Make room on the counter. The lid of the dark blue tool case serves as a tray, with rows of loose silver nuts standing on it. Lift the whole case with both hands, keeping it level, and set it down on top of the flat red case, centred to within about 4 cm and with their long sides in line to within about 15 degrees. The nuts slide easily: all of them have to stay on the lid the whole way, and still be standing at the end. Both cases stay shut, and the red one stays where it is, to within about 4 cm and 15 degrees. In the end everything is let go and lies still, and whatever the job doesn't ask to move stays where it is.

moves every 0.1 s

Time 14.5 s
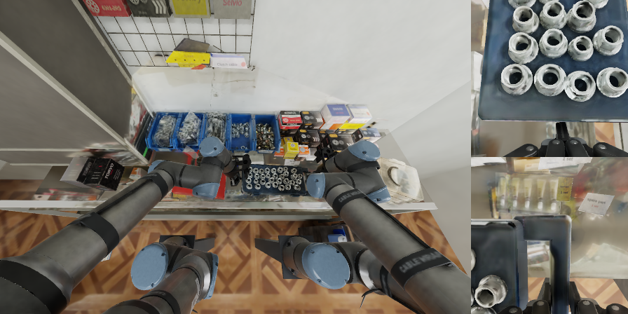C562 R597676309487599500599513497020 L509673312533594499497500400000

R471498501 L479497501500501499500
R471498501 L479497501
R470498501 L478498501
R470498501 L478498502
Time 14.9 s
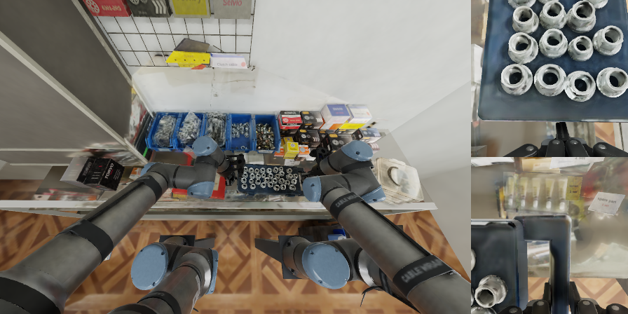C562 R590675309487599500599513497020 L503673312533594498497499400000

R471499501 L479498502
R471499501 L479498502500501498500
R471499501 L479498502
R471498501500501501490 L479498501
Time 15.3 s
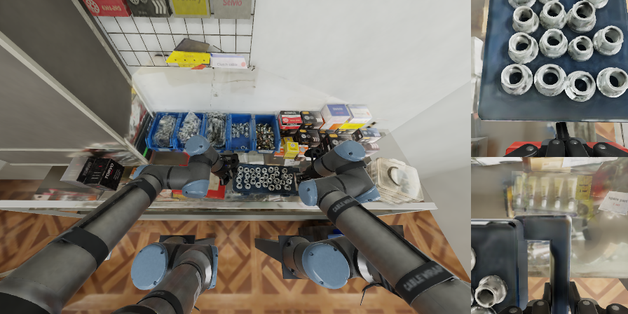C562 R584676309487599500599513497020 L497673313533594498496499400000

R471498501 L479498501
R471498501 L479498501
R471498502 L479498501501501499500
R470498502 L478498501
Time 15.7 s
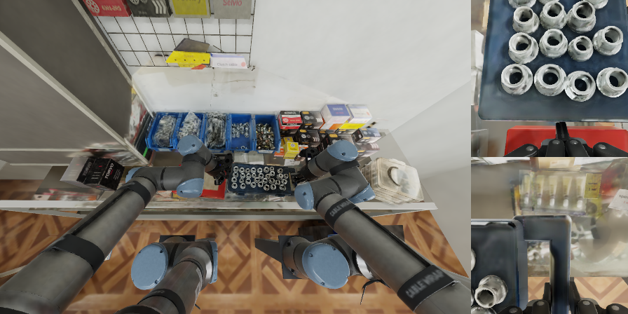C562 R579676309488599500599512496020 L492673313533594498496499400000

R471498502 L479498502
R470498502 L478499502
R470498502 L478499501
R470498501 L478499501
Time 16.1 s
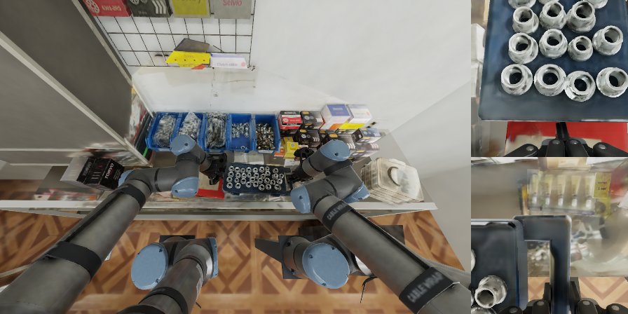C562 R572676309488599500599512496020 L485673313533594499495500400000

R470498501 L478499501500501499500
R470498501 L478499501
R470498501501501502490 L478499501
R470498502 L478499501
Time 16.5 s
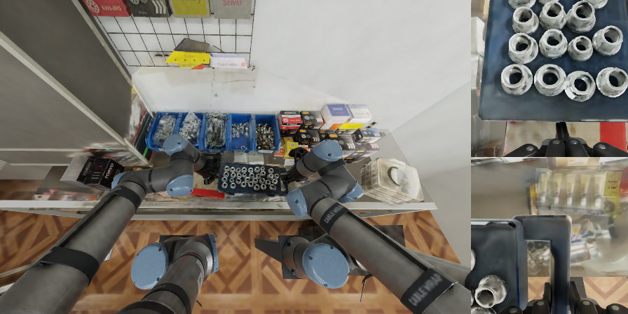C562 R567676309488599500599512496020 L479673314533594498495500400000

R471497502 L478499501
R471497502 L478499501
R470497502 L478499501
R470497502 L478499501500501499500
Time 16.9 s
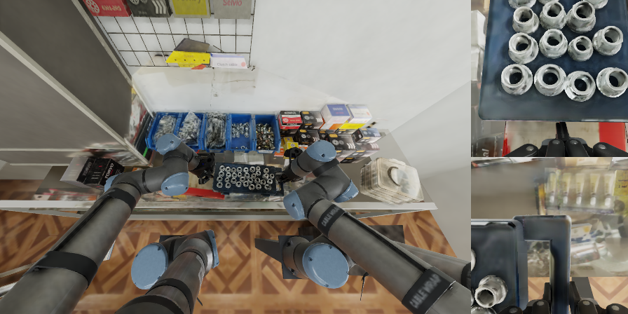C562 R561675309487599500599513495020 L474673314533594498495500400000

R470498502 L478499501
R470498502 L478499501
R470498502 L478499501
R470497502 L478499502
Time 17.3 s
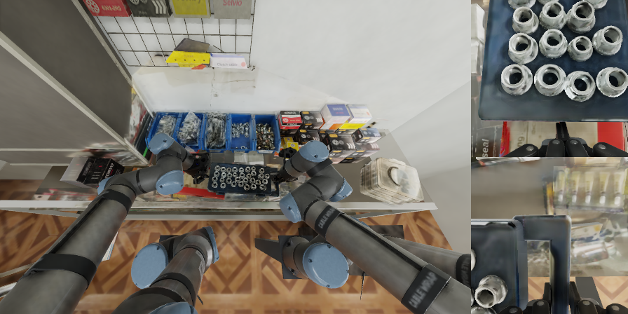C562 R555676309487599500599513495020 L468673314533594498494500400000

R470497502 L478499502
R470497503 L478499502
R470497503501501501490 L478499502500501499500
R470496503 L478499502
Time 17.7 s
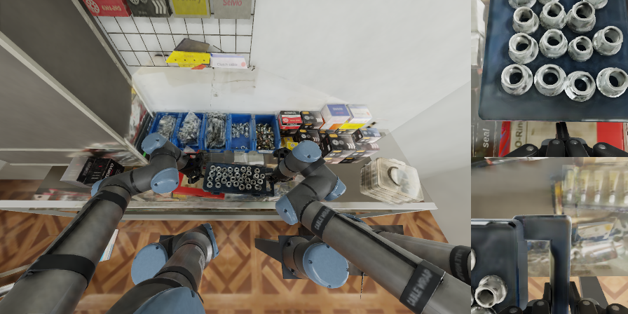C562 R550676309487599500599513495020 L462673314533594498494500400000

R470496503 L478499502
R470496503 L477499502
R470496503 L477499501
R469497503 L477499501
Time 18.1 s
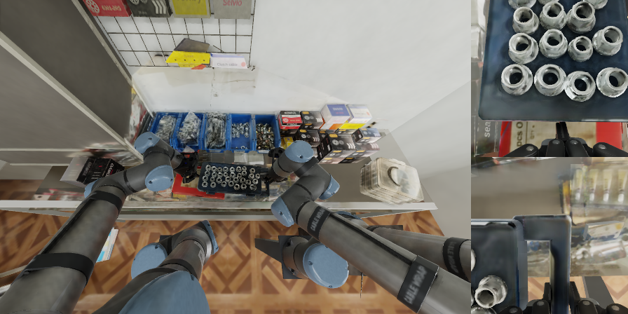C562 R543676309488599500599512494020 L456673315533594498493500400000

R470497503 L478499501
R470497503 L478500501
R471496502 L478500501500501499500
R470496502 L478500501
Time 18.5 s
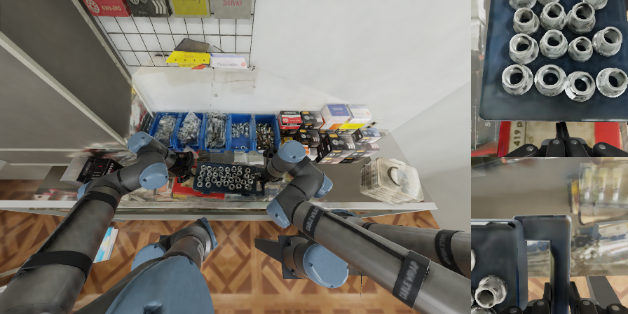C562 R537676309488599500599512494020 L450673315533594498493500400000

R470496502 L478500501
R470496503 L477500502
R470496503501501502490 L477500502
R470496503 L477500502
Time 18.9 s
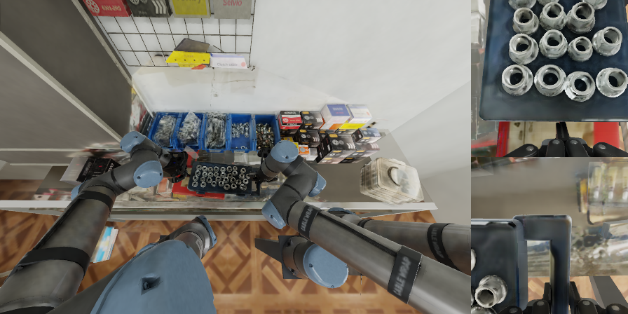C562 R531676309488599500599512493020 L444673315533594497493500400000

R470496503 L478499501
R470496502 L478500501
R470496502 L478500501500501499500
R470497502 L478500501
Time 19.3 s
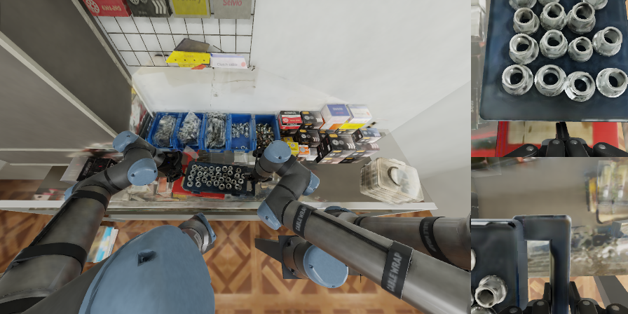C562 R525676309487599500599513493020 L438673316533594497492500400000

R470496503 L478500501
R470496503 L477500501
R470496503 L477500501
R469496502 L477500501
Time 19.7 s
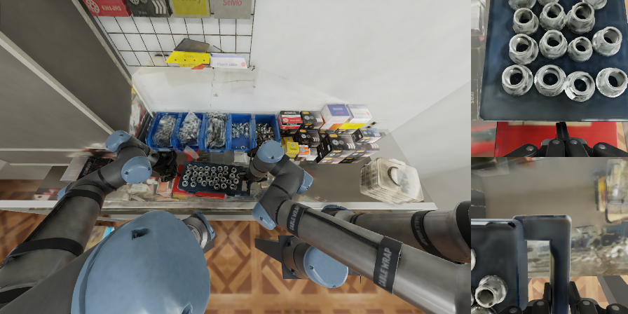C562 R520676309487599501599513493020 L432673316533594497492500400000

R470496502500501501490 L478500501
R470497502 L478500501
R470497502 L478500501500501499500
R470497502 L478500501
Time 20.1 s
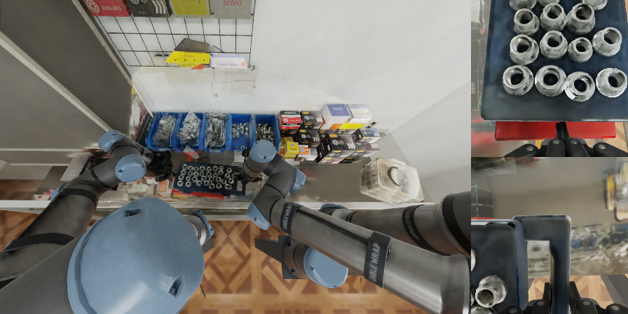C562 R514676309488599500599512492020 L427673317533594497492500400000

R470496502 L478500501
R470496502 L477500501
R470496502 L478500501
R471496502 L478500501
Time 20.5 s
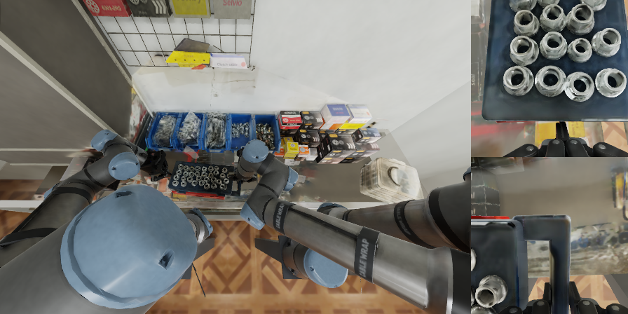C562 R508676309488599500599512492020 L421673317533594497491500400000

R471497502 L479501501
R476497502 L484501500
R477498502 L485502500
R479499502 L486503500
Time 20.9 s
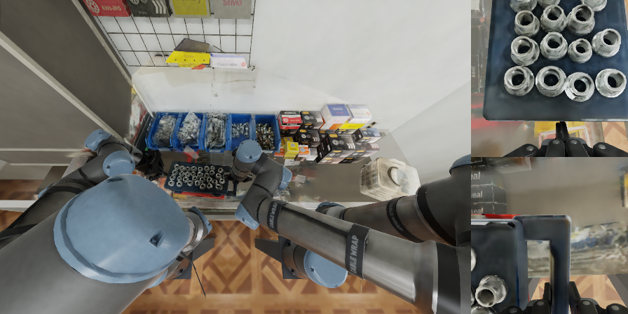C562 R503676309488599500599512492020 L416673317533594497491500400000

R480500502 L487503500500501499500
R481501502 L488505500
R482502502 L489506501
R483503502 L491507501
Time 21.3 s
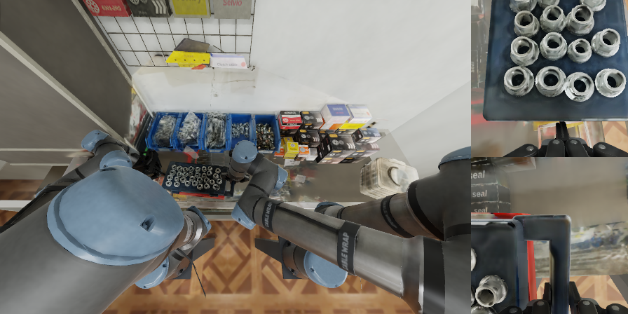C562 R500677309488599500599512492020 L413674317534594497490500400000

R484503502501501502490 L492507501
R487502502 L494505500
R489502502 L496506500
R491502502 L498506500
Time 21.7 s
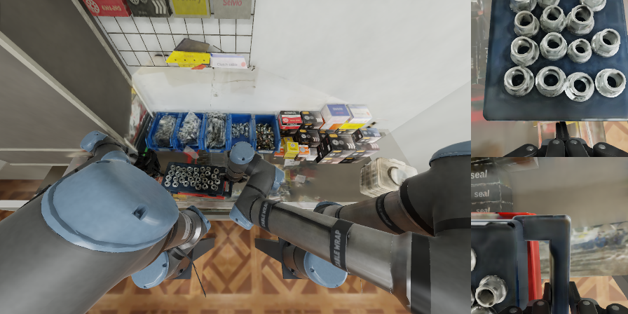C562 R498678309488599500599512491020 L411676317533594497490500400000

R492503502 L500507500
R493503502 L501507499
R494504502 L501507499
R494503501 L502507499
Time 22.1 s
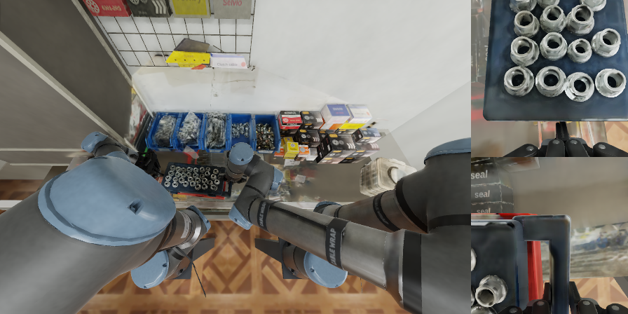C562 R497679309487599501599513491020 L410677318533594497490501400000

R494503501 L502507499
R495502501 L502505499
R496501501 L502504499
R496501501 L501503499
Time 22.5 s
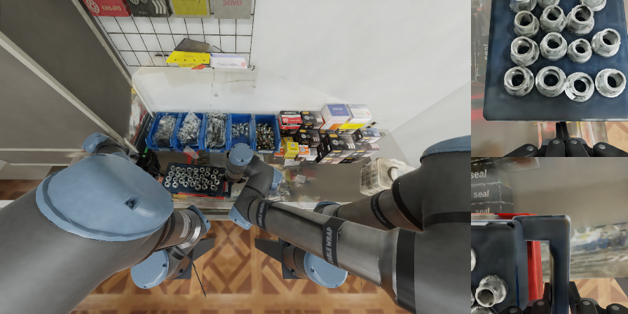C562 R497681309487599501599513491020 L410678318533594497490501400000

R497500501 L501503499
R498500501 L500503499
R499501501 L499503499
L499502499
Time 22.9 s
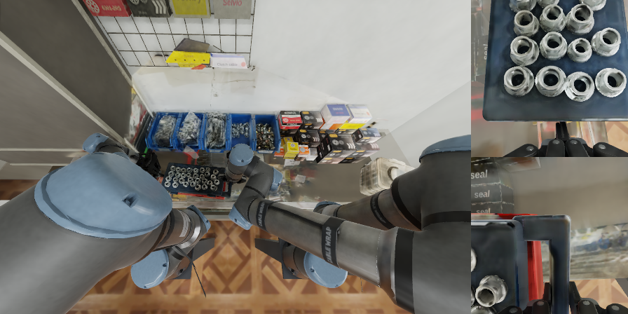C562 R497681309487599501599513491020 L410679317534594497490500400000

L498502499
L497501500
L496501500
L496500500
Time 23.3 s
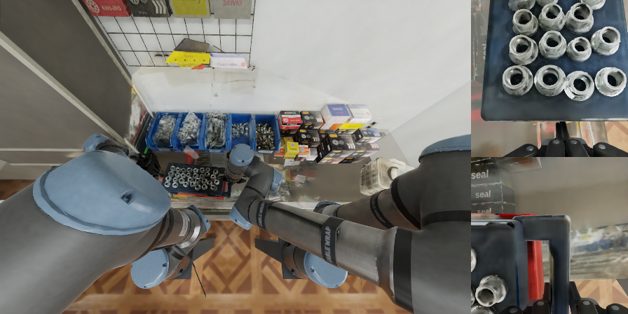C562 R496681309486599501599514491020 L409679317534594497490500401000

L496500501
L497500500
L497500500
L498500500
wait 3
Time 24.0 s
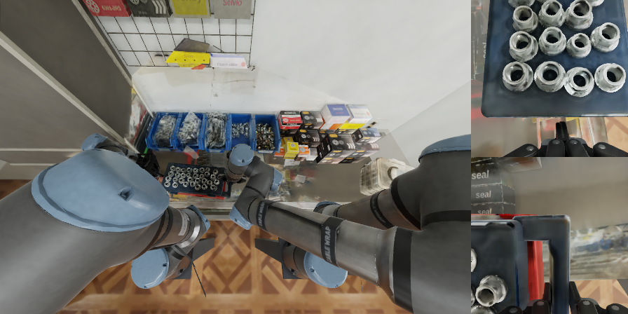C562 R496681309486599501599514491020 L408679317534594497490500401000

hold
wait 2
R500500500500500500514 L500499500500500500540
R500500500500500500511 L500498500500500500540
R500494500500500500511 L499496500500500500540
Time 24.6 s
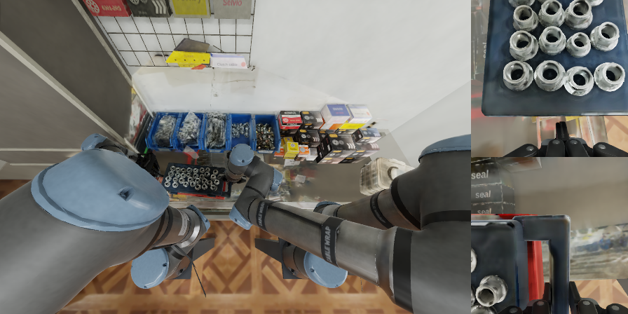C562 R496681309486599501599514491023 L408679317534594497490500401006

R500489500500500500511 L498494500500500500540
R501484499500500500505 L497490500500500500540
R501481499 L496488500500500500540
R501479499 L496485500500500500540
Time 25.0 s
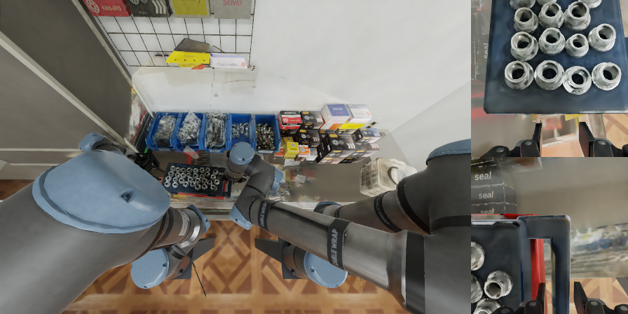C562 R496678309486599501599514491031 L408677317534594497490500401044

R501478500 L496484500500500501540
R501478500 L496482499500500501540
R501478500 L496481499500500501527
R501478500 L496479498500500500512
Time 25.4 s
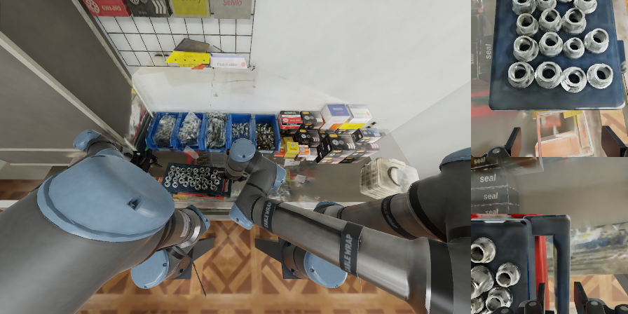C562 R496673309486599501599514491031 L407673317534594496490500401082

R501479500 L496478498500500500508
R502479500 L496478497
R503480499 L496477497
R503481499 L496477497
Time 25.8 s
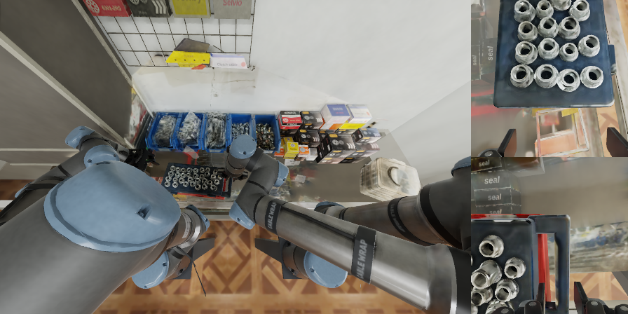C562 R497668309486599501599514491031 L406668316534594496490500401087

R504482499 L497477496
R504482499 L497477496
R505483500 L497478495
R505483500 L498478495
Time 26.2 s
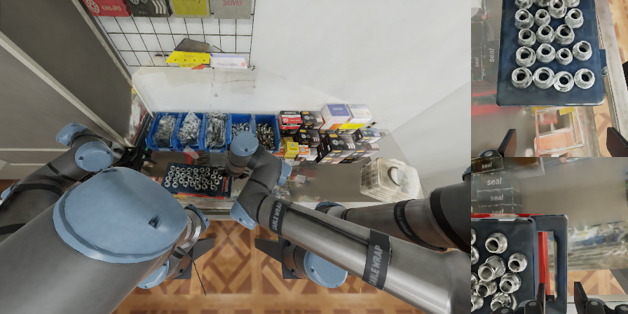C562 R498663309486599501599514491031 L405663315534594496490500401087

R506483500 L498478495
R507483499 L498478495
R507482499 L498477494
R508482499 L498477494
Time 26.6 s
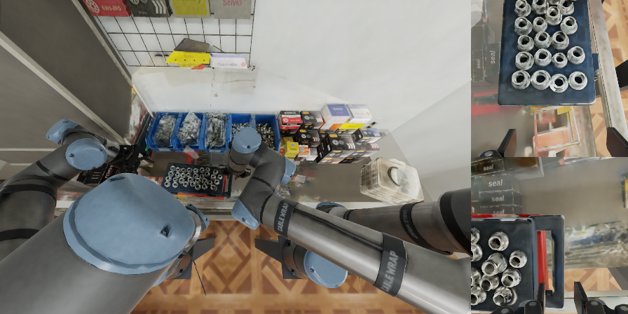C562 R499659309486599501599514491031 L405658314534594496490500401087

R509481499 L498478494
R507486499 L499483495
R505490499 L499488497
R503494499 L500493498
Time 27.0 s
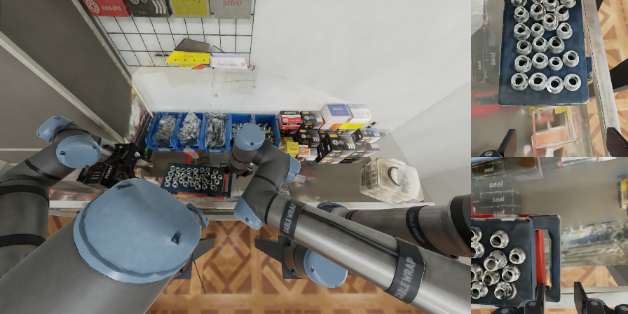C562 R501655309486599501599514491031 L404654313534594496490500401087

R502497500 L500496499
L500498499
hold
hold
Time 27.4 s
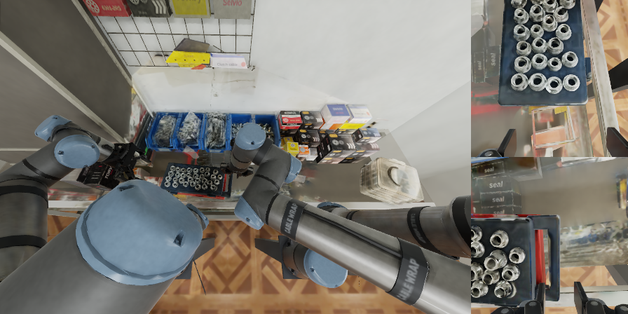C562 R501655309486599501599514491032 L404653313534594496490500401087

hold
hold
hold
hold
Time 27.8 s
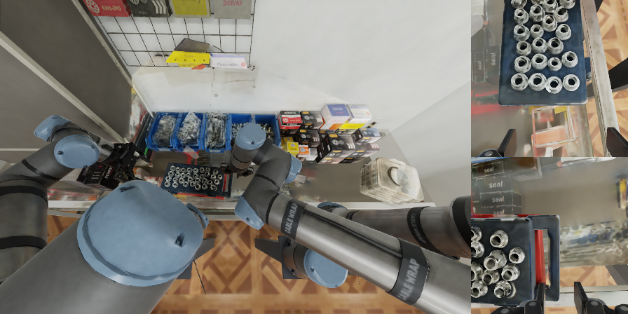C562 R501655309486599501599514491032 L404653313534594497490500401087

hold
hold
hold
hold
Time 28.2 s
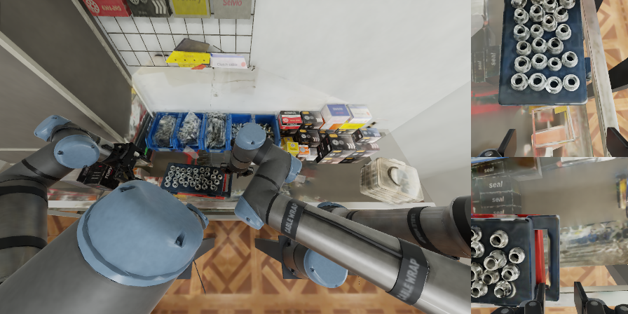C562 R501655309486599501599514491032 L404653313534594497490500401087

hold
hold
hold
hold
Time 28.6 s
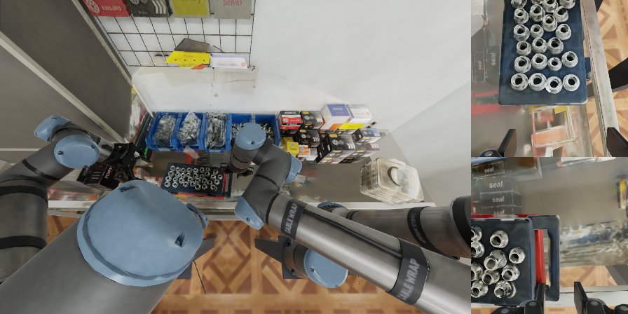C562 R501655309486599501599514491032 L404653313534594497490500401087

done
